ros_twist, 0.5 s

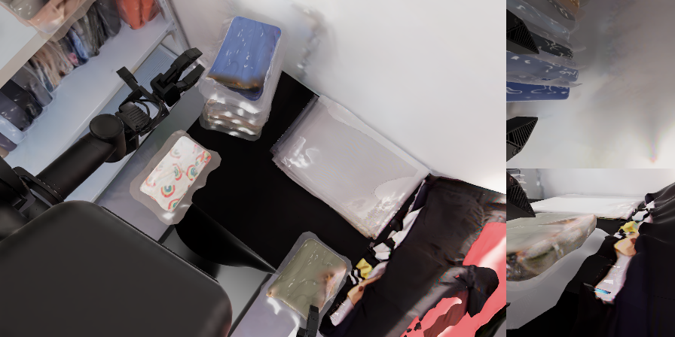R 89 -351 44, 83 28 -47, -45 -16 -88, 81. L 469 348 253, 99 -10 -7, 7 -1 100, 75. Camera 194 -49 1044, 14 11 -98, 60 -80 0

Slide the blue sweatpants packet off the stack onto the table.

right_twist: {linear: {x: -0.061, y: -0.020, z: -0.008}, angular: {x: 0.00, y: 0.00, z: 0.00}}
right_gripper: {position: 0.082}
left_twist: {linear: {x: 0.000, y: 0.000, z: -0.001}, angular: {x: 0.00, y: 0.00, z: 0.00}}
left_gripper: {position: 0.075}
